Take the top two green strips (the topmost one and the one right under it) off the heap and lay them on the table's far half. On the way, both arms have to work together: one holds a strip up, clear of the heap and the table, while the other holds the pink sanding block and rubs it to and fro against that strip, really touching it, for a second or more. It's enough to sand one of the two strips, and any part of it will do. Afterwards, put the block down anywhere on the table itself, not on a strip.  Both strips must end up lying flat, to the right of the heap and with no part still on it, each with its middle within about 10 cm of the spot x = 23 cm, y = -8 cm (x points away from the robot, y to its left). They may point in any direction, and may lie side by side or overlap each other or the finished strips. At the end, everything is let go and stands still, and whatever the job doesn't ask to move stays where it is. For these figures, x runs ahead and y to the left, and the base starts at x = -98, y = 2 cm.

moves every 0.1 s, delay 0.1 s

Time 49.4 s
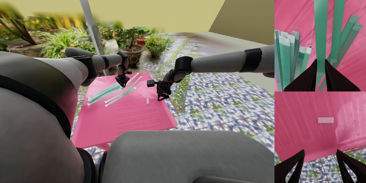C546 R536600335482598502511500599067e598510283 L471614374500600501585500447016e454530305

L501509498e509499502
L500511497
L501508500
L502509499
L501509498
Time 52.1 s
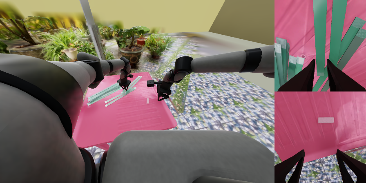C546 R536600335482598502511500599067e598510283 L473621374500600499585499447026e457532306

L492459487500499501508
L486463479500499502516
L483466474500499501512
L486479483500499501507
L490491495e497488495
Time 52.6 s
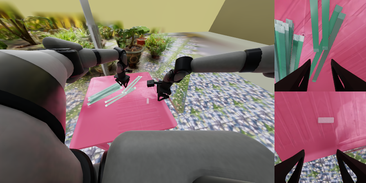C546 R536600335482598502510500599067e598510283 L471604366502600500585498447043e447523301

L497499498e504493499
L502498500
L503496501
L502498500
hold
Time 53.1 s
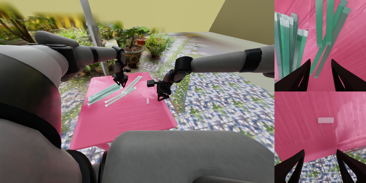C546 R536600335482598502511500599067e598510283 L468603365499600500585501448044e446520300

hold
hold
hold
hold
hold
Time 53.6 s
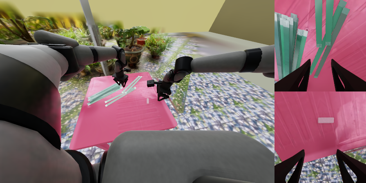C546 R536600335482598502511500599067e598510283 L469603365500600500585500448044e446520300

hold
hold
hold
hold
hold
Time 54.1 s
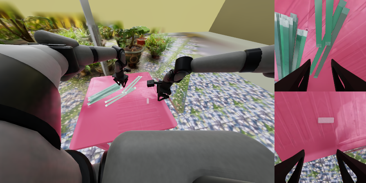C546 R536600335482598502511500599067e598510283 L469603365500600500585500448044e446520300

hold
hold
hold
hold
hold
